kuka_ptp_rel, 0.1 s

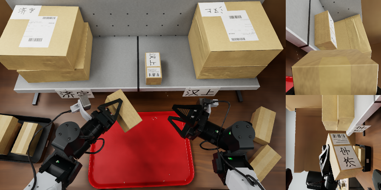R joints -1 61 15 46 -62 90, 259 -101 249, 47 88 0, -1 1 -100, 92. L joints -22 55 18 29 12 -70, 294 83 235, 80 -58 -13, -8 -32 94, 60. Camera 51 0 784, 46 -1 -89, 1 -100 1

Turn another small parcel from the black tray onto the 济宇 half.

R: PTP_REL {A1 0.11, A2 0.27, A3 -0.04, A4 0.50, A5 0.10, A6 0.15}
R: GRIP(93.2)
L: PTP_REL {A1 -1.05, A2 3.13, A3 0.11, A4 4.14, A5 0.26, A6 -2.49}
L: GRIP(19.4)
